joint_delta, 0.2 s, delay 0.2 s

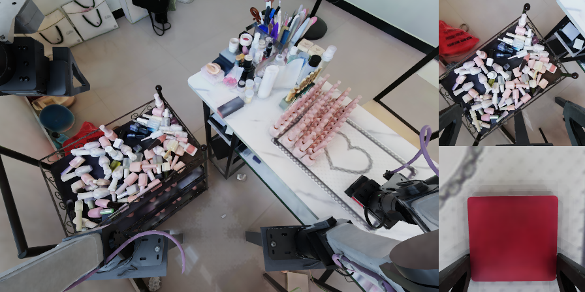R joints -67 74 21 -17 -6 -16, 104 -433 126, 23 -28 -93, -77 -64 0, 73. L joints 12 75 90 -80 6 11, 274 272 416, 44 -1 -90, -1 -100 1, 90. Camera 41 5 665, 41 -4 -91, -4 -100 3

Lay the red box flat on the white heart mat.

R501494504490500500516
